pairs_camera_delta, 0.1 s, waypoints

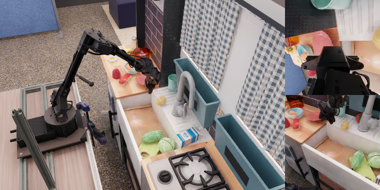R 22 -45 1094, -10 23 97, 9 97 -22, 6. Camera 742, 0 -74 -68

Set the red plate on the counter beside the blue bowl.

position x=+3 y=+8 z=+20 rotation rx=+0.2 ry=+0.0 rz=-0.7 grip=-6
